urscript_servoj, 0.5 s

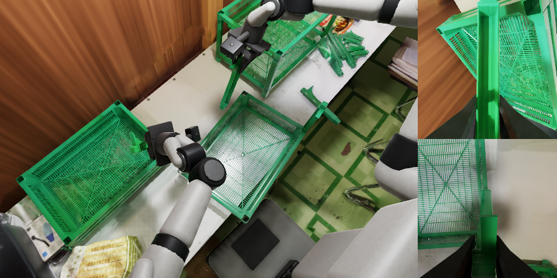R joints 39 147 63 -97 66 7 -72, 506 -190 280, -4 37 -93, 99 11 1, 20. L joints -59 42 -79 -113 -54 58 -61, 528 129 212, 67 24 -71, -73 41 -55, 20. Camera 216 195 861, 29 -27 -92, -68 -73 0
servoj([0.6866, 2.5628, 1.0988, -1.6878, 1.1530, 0.1196, -1.2632]) # right
rq_move(199) # right
servoj([-1.0332, 0.7350, -1.3728, -1.9767, -0.9376, 1.0113, -1.0658]) # left
rq_move(199) # left

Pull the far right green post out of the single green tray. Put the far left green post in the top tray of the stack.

servoj([0.7063, 2.5292, 1.1296, -1.7107, 1.2693, 0.1112, -1.2300]) # right
rq_move(255) # right
servoj([-0.8415, 0.6560, -1.0845, -1.8971, -0.7732, 1.1326, -1.0150]) # left
rq_move(255) # left
